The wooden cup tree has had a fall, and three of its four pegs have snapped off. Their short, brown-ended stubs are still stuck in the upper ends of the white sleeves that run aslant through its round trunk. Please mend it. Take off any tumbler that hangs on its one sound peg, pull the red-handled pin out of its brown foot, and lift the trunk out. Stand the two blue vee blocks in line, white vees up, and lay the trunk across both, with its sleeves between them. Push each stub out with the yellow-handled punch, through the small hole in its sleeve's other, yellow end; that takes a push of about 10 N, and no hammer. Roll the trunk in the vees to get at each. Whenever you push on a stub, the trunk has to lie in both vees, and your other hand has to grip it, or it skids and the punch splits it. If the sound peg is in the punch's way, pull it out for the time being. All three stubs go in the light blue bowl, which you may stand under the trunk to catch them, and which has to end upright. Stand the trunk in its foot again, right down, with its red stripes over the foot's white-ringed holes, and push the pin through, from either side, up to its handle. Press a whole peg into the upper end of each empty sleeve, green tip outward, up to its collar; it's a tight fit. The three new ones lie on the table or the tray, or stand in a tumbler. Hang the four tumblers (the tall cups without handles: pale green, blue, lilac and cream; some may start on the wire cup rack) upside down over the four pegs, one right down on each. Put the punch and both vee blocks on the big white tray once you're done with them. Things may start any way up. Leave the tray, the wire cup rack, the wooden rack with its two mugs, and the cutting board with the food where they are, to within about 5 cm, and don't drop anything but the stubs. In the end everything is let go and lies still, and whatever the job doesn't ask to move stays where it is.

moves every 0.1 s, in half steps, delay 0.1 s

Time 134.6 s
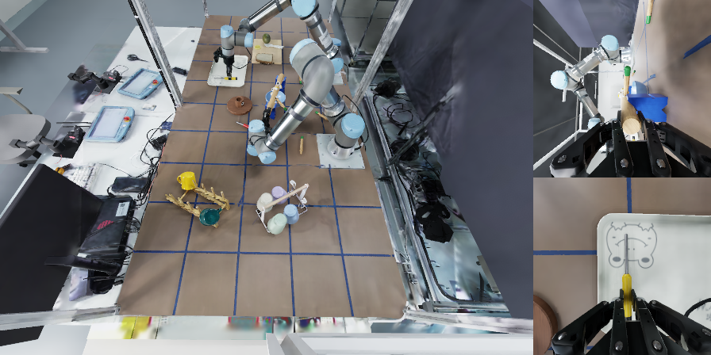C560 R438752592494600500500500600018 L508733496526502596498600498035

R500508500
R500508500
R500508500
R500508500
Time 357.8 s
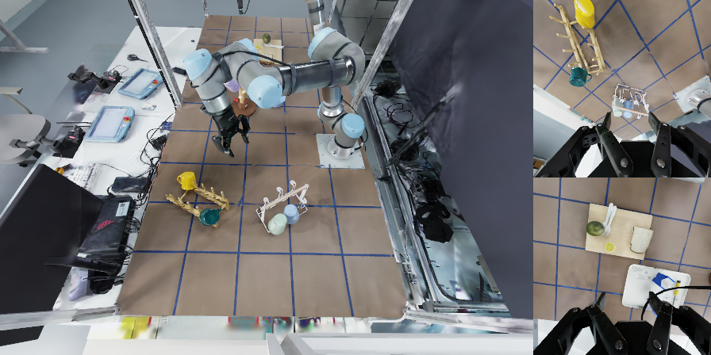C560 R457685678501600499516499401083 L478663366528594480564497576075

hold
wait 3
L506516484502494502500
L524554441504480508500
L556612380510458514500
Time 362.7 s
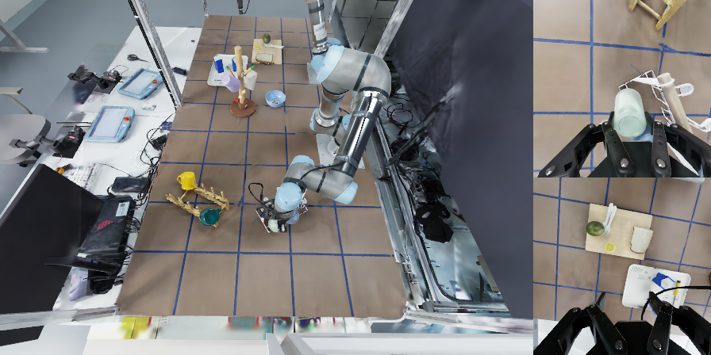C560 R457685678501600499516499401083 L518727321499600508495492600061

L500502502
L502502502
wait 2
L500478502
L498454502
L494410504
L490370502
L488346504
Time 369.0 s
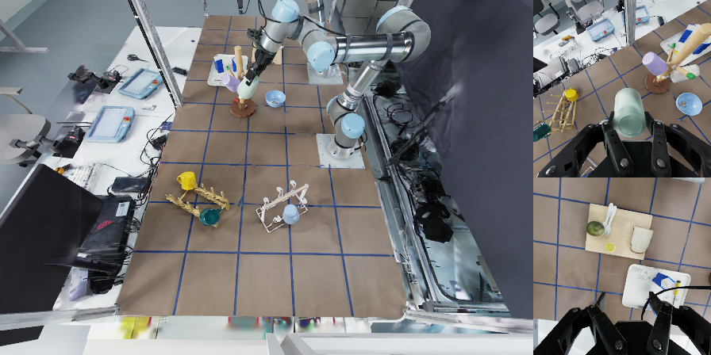C560 R457685678501600500516499401083 L486658461458590511551513585061

L583512716511540528490
L588512697511538526490
L579508658511530520490
L557506606506522514490
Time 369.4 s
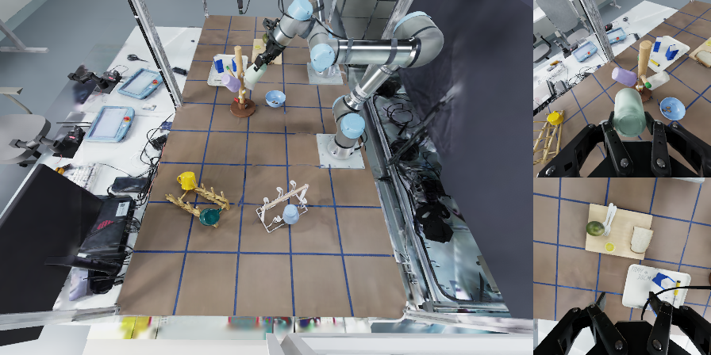C560 R457685678501600500516499401083 L494659487451584522563517576061

L536502563504512508490
L519500533502506504490
L510498516
L506498508
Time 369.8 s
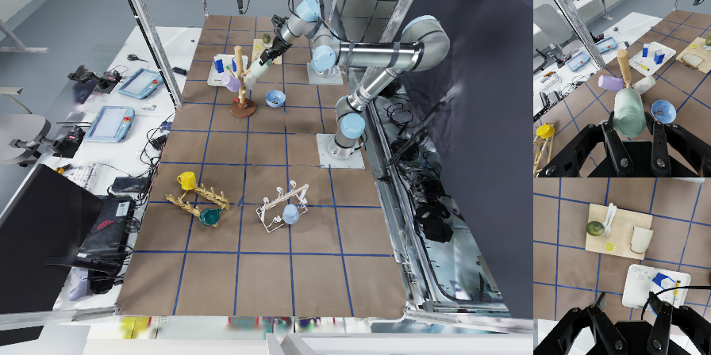C560 R457685678501600500516499401083 L500660497449582528567518572061

L504498504
hold
hold
hold
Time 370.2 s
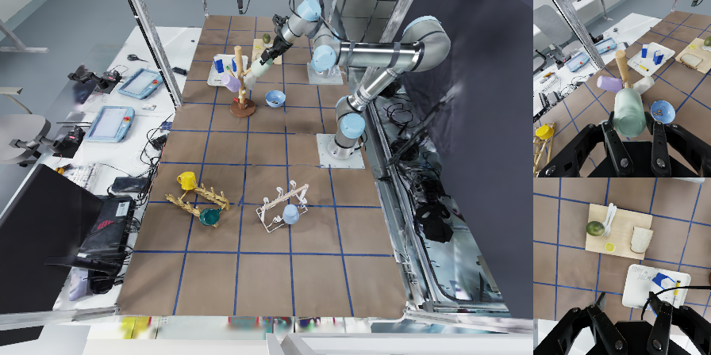C560 R457685678501600500516499401083 L500660498449581528568518571061

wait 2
L492508506
L484514512502502498490
L477520519
L475522521
L475526521
L475528521
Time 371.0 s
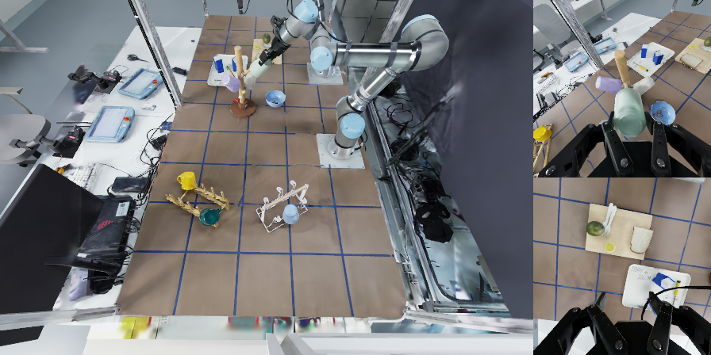C560 R457685678501600500516499401083 L499662499450582528568517571061

L475532521
L475536521
L475540521
L473540521
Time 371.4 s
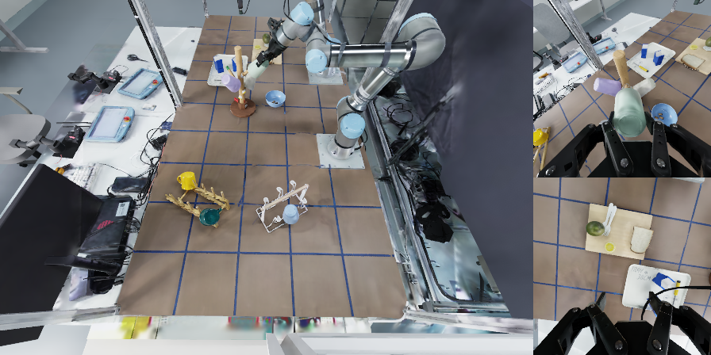C560 R457685678501600500516499401083 L496665502450581529568517571061

L476536517
L476536517
L476536517
L477538519
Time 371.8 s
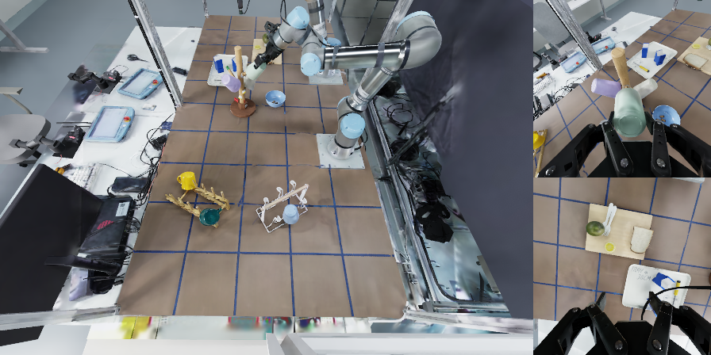C560 R457685678501600500516499401083 L492669504450581529568517571061

L475538519
L475540519
L475540519
L475540519
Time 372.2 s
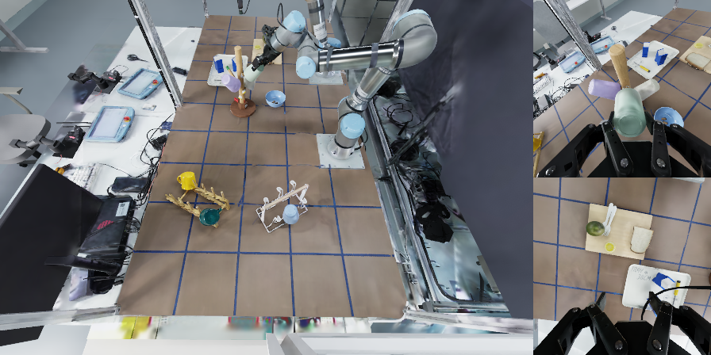C560 R457685678501600500516499401083 L489674506450581529568517571061

L475540521
L475540521
L480532517
L486522510500500500514
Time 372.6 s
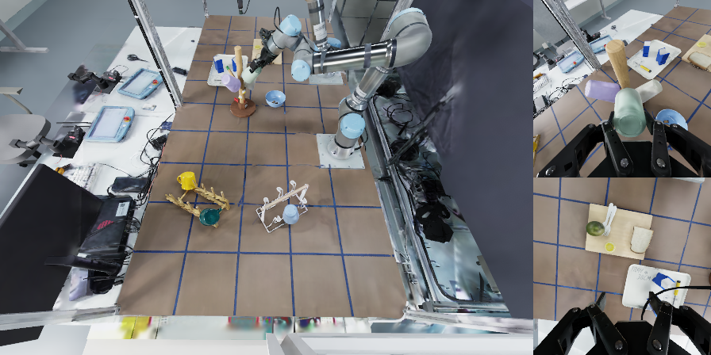C560 R457685678501600500516499401083 L486678509450581529568517571061

L492514506500500500512
L496508502500500500512
L498504502500500500512
L498504500500500500509
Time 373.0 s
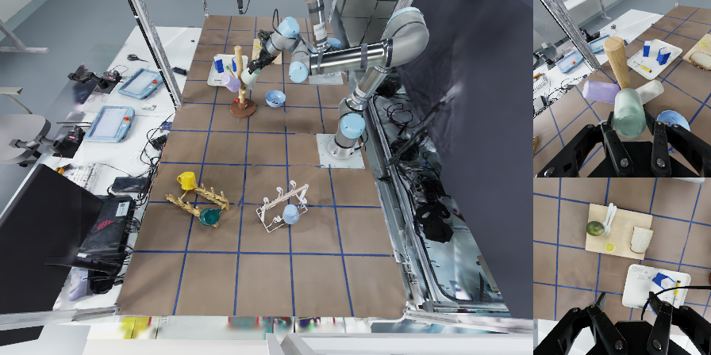C560 R457685678501600500516499401083 L485680510450581529568517571068

hold
hold
hold
hold
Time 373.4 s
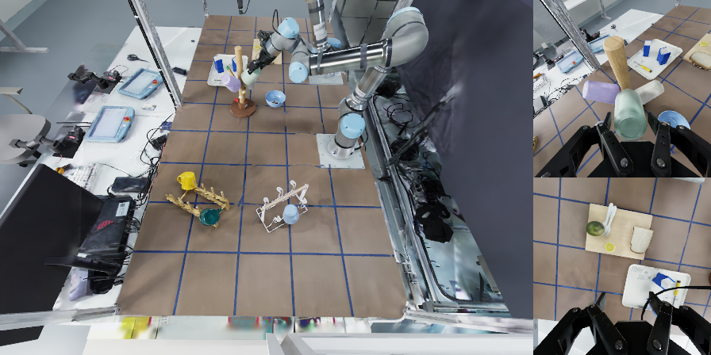C560 R457685678501600500516499401083 L485681510450581529568517571073

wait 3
L510482494
L520466489
L532436483
L539408479
L533380481
L526358487
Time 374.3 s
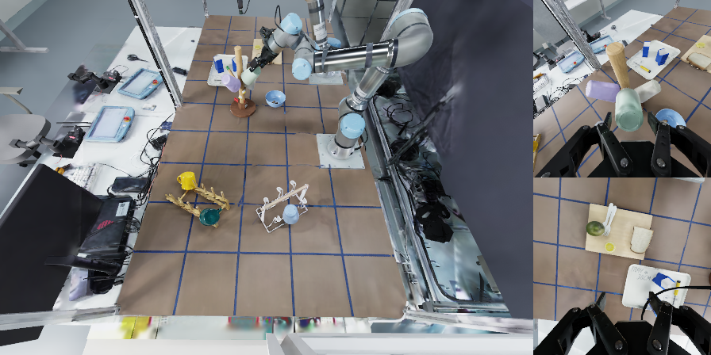C560 R457685678501600499516499401083 L488676508450582529568517571073

L516354492
L508354496
L504374498
L504392498
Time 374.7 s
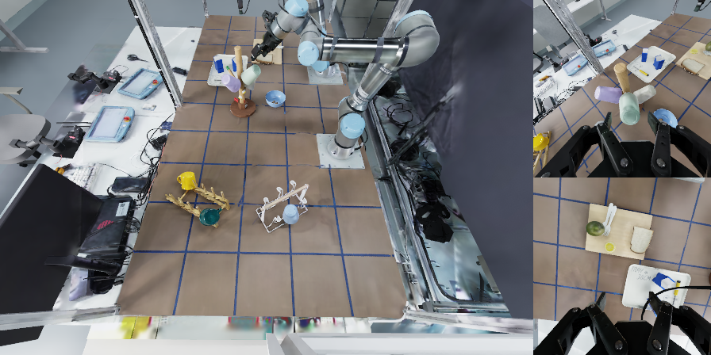C560 R457685678501600499516499401083 L490658507450582529568517571073

L502424500
L502450500
L502472500
L502484500
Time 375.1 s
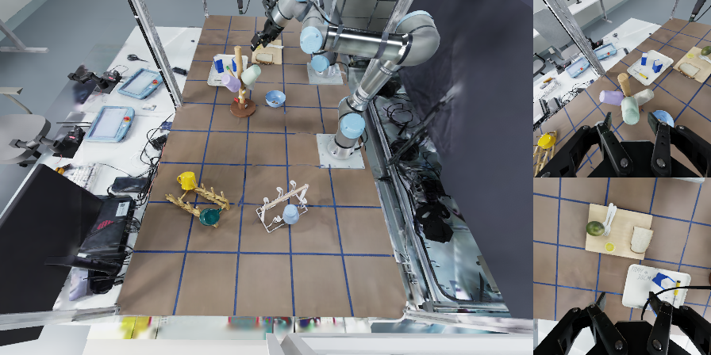C560 R457685678501600499516499401083 L490648506450582529568517571073

L502490500
L500494500
hold
hold
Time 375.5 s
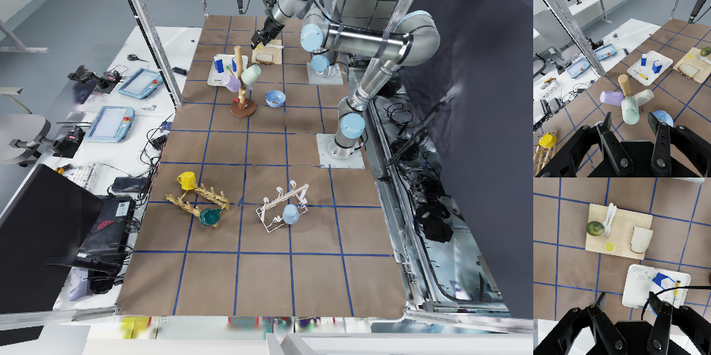C560 R457685678501600499516499401083 L491647506450581529568517571073

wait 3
L498502494498500498500
L489502474496500496500
L476500445492500494500
L461498409486500490500
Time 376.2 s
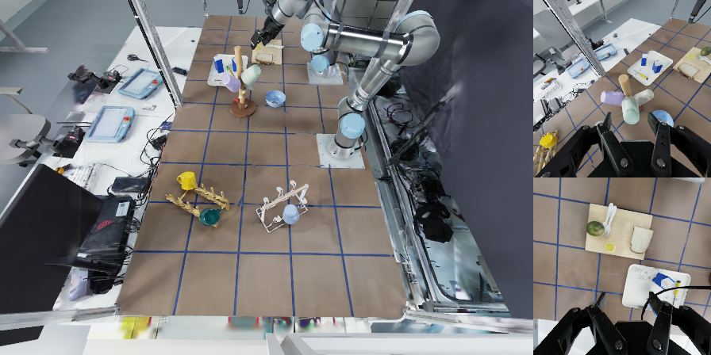C560 R457685678501600499516499401083 L490646506450582529568517571073

L450496369482500487500
L447492330479500481500
L448488293477502477500
L457484261477502471500
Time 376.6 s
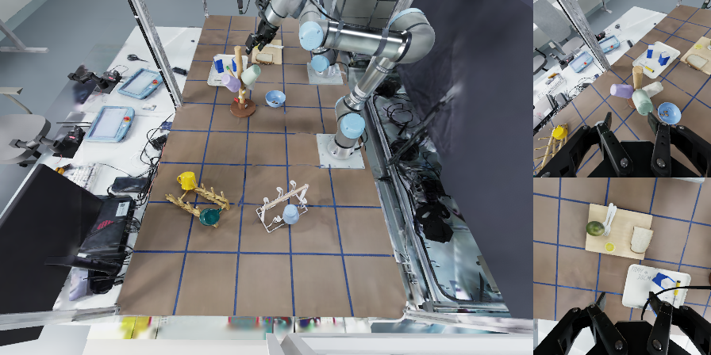C560 R457685678501600499516499401083 L485646491454586523569518570073

L474480235481504467500
L488484290485504474500
L505480280489504472500
L527474269495506470500
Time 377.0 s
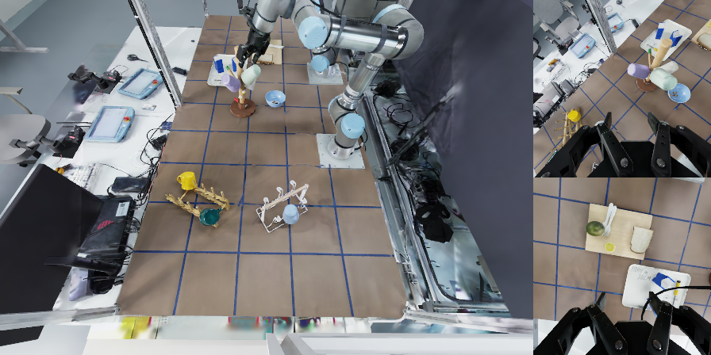C560 R457685678501600499516499401083 L480644463465593515572516567073

L550468244499508466500
L548472296501506474500
L568468292505508474500
L590462293511508474500
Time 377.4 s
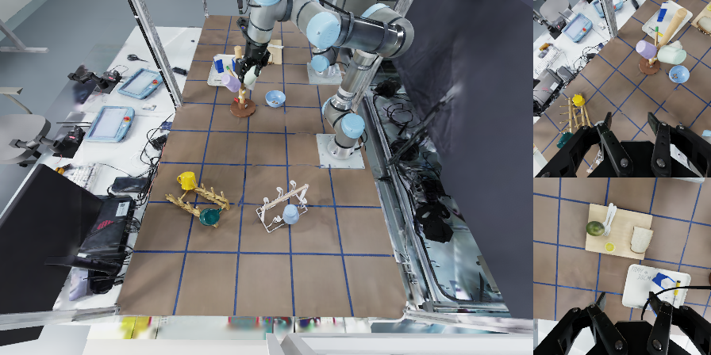C560 R457685678501600499516499401083 L484640435477596514575508565073

L614454286515508476500
L636448288521508477500
L650442301527508481500
L655440325530508485500
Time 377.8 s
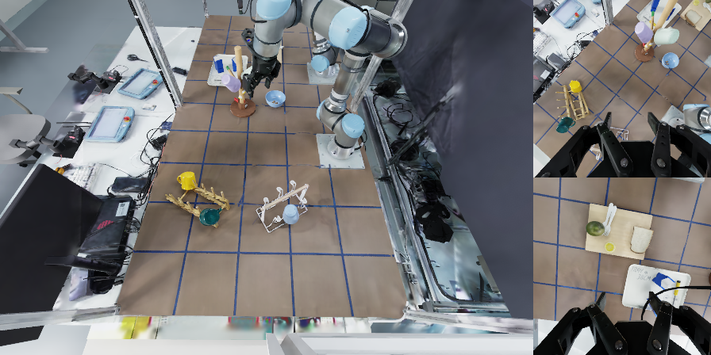C560 R457685678501600499516499401083 L496635410488597520578497563073

L654440351532506491500
L646442380530506495500
L633446404528504499500
L616452426526502501500
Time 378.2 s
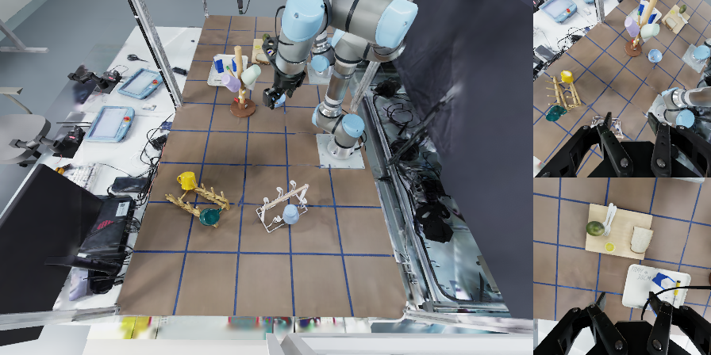C560 R457685678501600499516499401083 L515628390494594532579485559073

L592460445522502503500
L567472464516500504500
L543482477510500502500
L524490487
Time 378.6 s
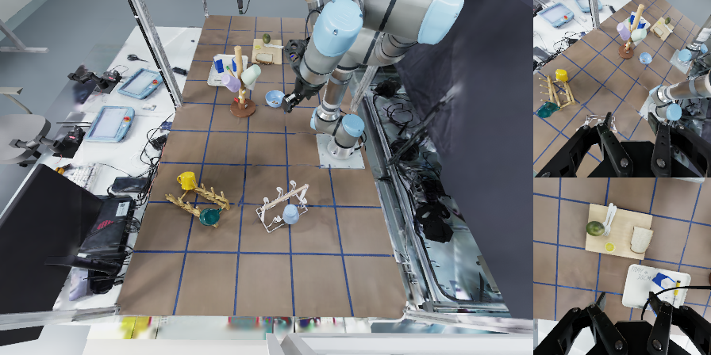C560 R457685678501600499516499401083 L527623383493591541580481557073

L512496494
L506498498
hold
hold
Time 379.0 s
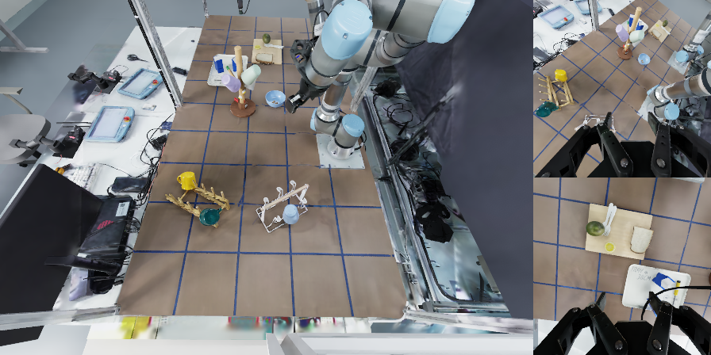C560 R457685678501600499516499401083 L529622382493590542580480557073

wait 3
L493518478504500502500
L480570425516500508500
L466650351532500515500
L468642361530500515500
L470720307543496525500
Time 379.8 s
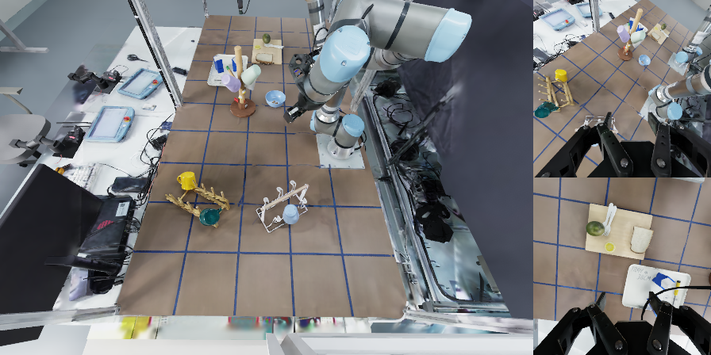C560 R457685678501600499516499401083 L527629374491587548580478555073

L481676350535496519500
L494754312545492531500
L500704358535492525500
L519778331545486537500
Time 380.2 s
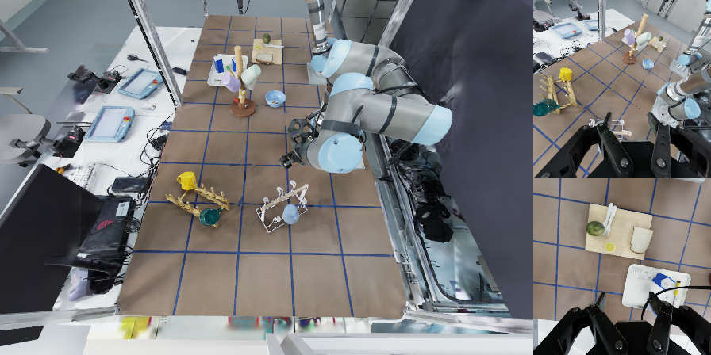C560 R457685678501600499516499401083 L524650356484579559582477553073

L520718375535488529500
L540778367539482539500
L535714407529484529500
L549752410531480537500
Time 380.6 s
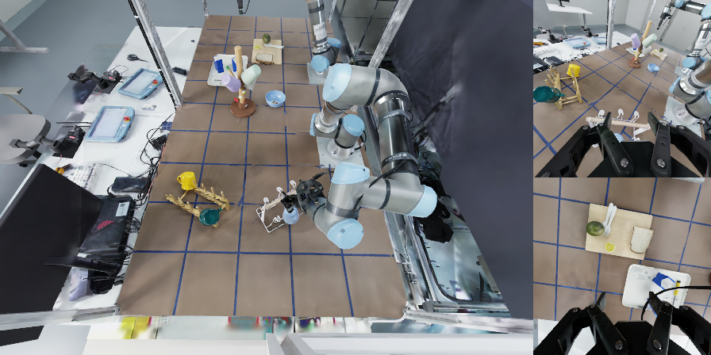C560 R457685678501600499516499401083 L527683336469563571582479553073

L538688439523484527500
L544698447523482529500
L539666463519482525500
L529622475515486520500
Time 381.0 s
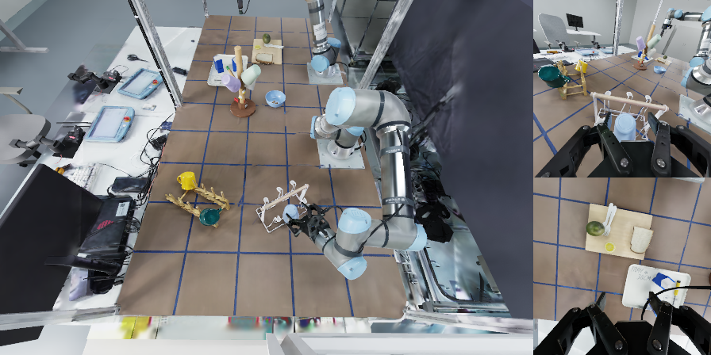C560 R457685678501600499516499401083 L532708327457550575580484557073

L520580487510490512500
L510544494506496506500
L504522498
L502512500
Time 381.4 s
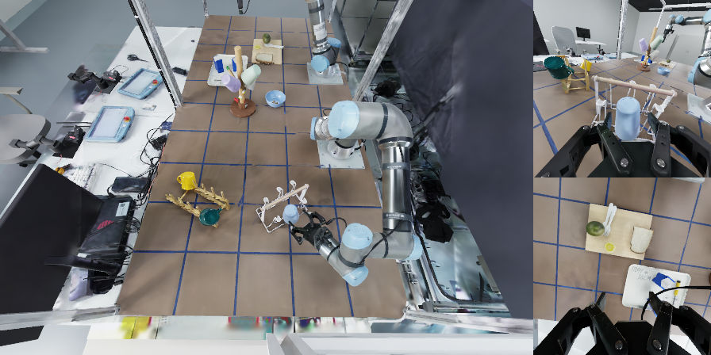C560 R457685678501600499516499401083 L535720324450543575579485560073

L500506500
hold
hold
hold
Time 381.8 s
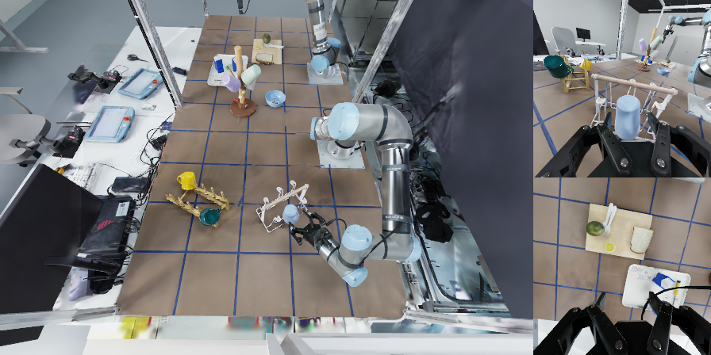C560 R457685678501600499516499401083 L535721324450543575579485560073

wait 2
L496504512500500500508
L493508522500500500508
L491508524500500500508
L487510528500498500508
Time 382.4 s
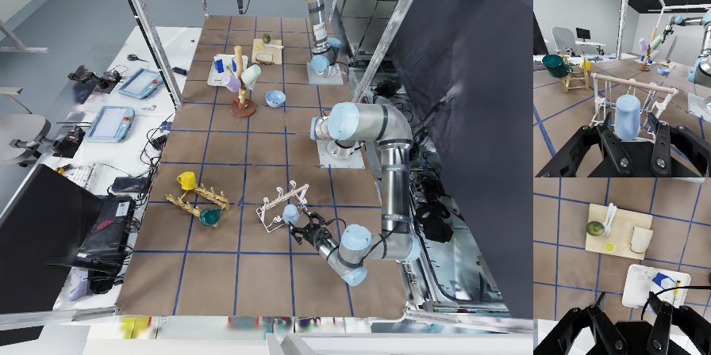C560 R457685678501600499516499401083 L535722325450543576579485560076

L483512531
L479514535
L481514531
L479514531
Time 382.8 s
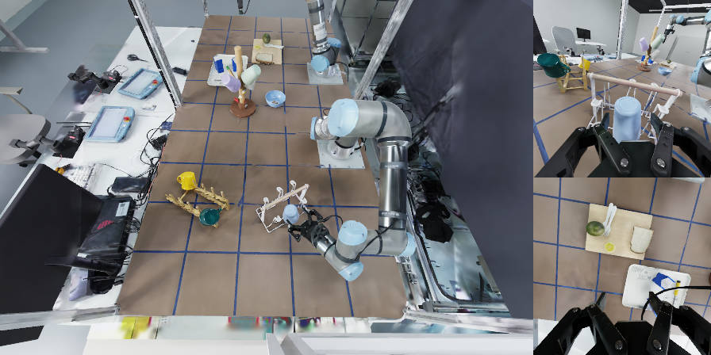C560 R457685678501600499516499401083 L533724329450542575578485560081

L479516533
L481512527
L485510522
L488506514
